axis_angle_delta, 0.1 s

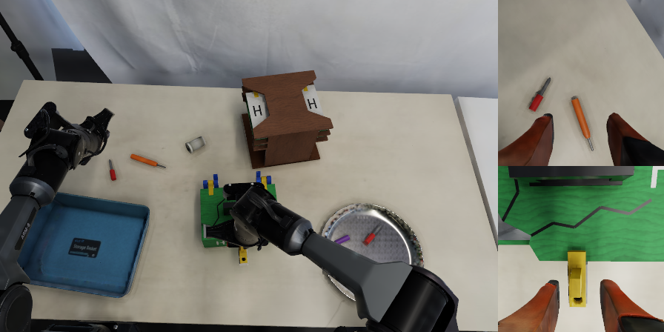R 216 -14 136, 6 6 -100, 9 -99 -5, 31. L 404 335 215, 56 19 -81, 72 -59 36, 36. Camera 7 -12 878, 46 -1 -89, 3 -100 2

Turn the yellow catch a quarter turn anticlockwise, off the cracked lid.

right position: -0.7 0.8 -0.5; rotation: -0.45 0.66 0.61 2.5; gripper: 3.1
left position: 2.1 -1.3 -3.2; rotation: -0.63 0.67 0.39 8.8; gripper: 3.6
